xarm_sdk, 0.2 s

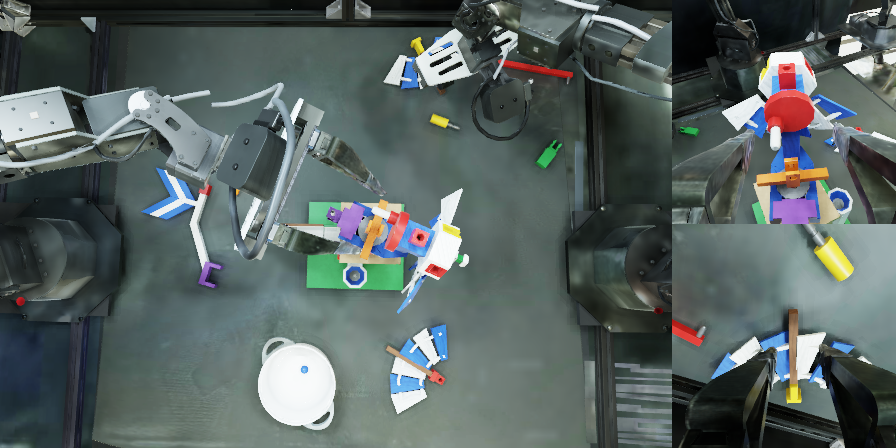R 306 -166 55, 4 2 -100, -46 89 0, 28. L 47 -23 279, -36 -89 -27, -92 38 -3, 56. Camera 2 -4 694, 9 2 -100, 1 -100 -2
right.set_servo_cartesian([305.8, -165.8, 54.7, 179.9, 2.7, -152.9])
right.set_gripper_position(391)
left.set_servo_cartesian([46.6, -22.8, 279.5, -174.2, -74.5, -118.2])
left.set_gripper_position(787)

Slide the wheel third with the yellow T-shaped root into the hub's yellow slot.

right.set_servo_cartesian([303.9, -167.9, 36.6, 180.4, 1.6, -153.1])
right.set_gripper_position(379)
left.set_gripper_position(788)
